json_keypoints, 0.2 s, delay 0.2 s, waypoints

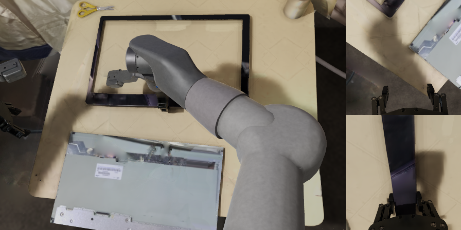R 458 -56 20, 0 1 -100, 100 -5 0, 40. L 350 307 157, -2 -21 -98, -79 -60 14, 70. Camera 152 -202 857, 29 14 -95, 4 -99 -13
{"right": {"points": [457.3, -56.4, 139.7, 428.0, -54.3, 19.6, 487.7, -57.1, 19.8]}, "left": {"points": [351.6, 332.2, 274.4, 314.1, 280.2, 163.4, 385.1, 334.7, 150.7]}}

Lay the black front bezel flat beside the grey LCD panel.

{"right": {"points": [458.6, -57.3, 159.3, 448.9, -55.6, 39.3, 468.9, -56.5, 39.3]}, "left": {"points": [352.2, 332.2, 274.0, 313.9, 280.6, 163.0, 385.8, 334.0, 150.2]}}
